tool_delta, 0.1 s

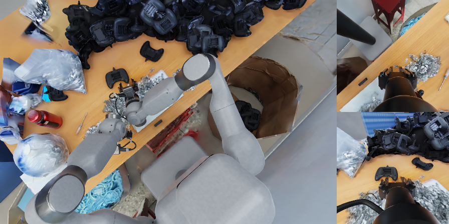R -222 1149 399, -29 64 71, 93 0 37, 54. L -214 1161 106, 0 100 0, -100 0 2, 25. Camera 1906, 0 98 20, 100 0 0

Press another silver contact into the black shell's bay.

R497502515499500500501 L500500500500500500494
